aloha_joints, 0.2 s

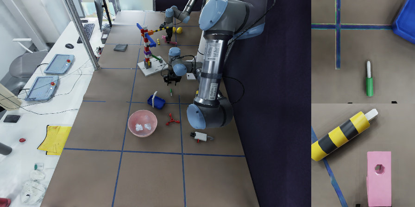R joints 28 -101 112 -59 112 93, 282 -437 18, -4 3 -100, -40 -92 -1, 40. L joints -21 -99 -121 -94 -104 -167, 275 262 85, 0 0 -100, 100 4 0, 57. Camera 360 1117 1016, 3 -58 -82, -100 -4 -2
[-0.371, -1.723, -2.116, -1.639, -1.822, -2.921, 0.65, 0.495, -1.768, 1.952, -1.038, 1.947, 1.625, 0.46]

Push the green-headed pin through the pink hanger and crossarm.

[-0.371, -1.723, -2.116, -1.639, -1.822, -2.921, 0.65, 0.493, -1.766, 1.956, -1.053, 1.943, 1.624, 0.01]
